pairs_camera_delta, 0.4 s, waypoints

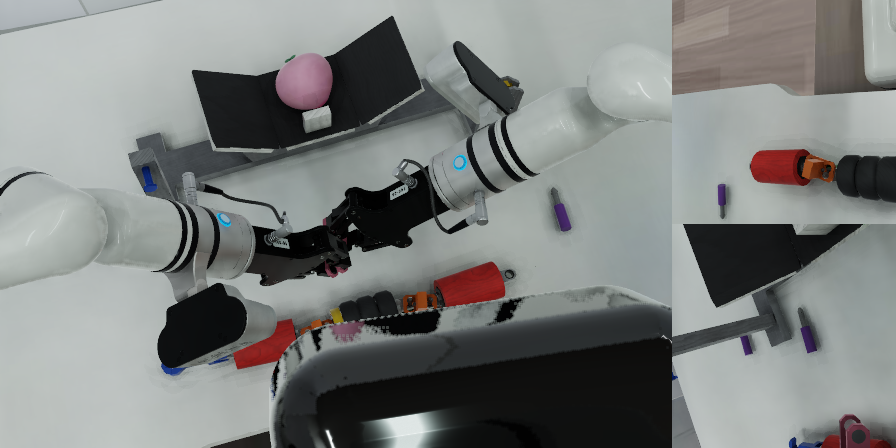R 1 17 848, -74 39 54, 67 39 63, 13. L -5 37 829, 62 13 77, -75 40 53, 16. Camera 922, 0 -37 -93

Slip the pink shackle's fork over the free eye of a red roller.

R: position x=+1 y=+0 z=+0 rotation rx=-0.8 ry=+0.3 rz=+0.3 grip=-13 | L: position x=+0 y=+0 z=+0 rotation rx=+0.0 ry=+0.1 rz=-0.1 grip=+15
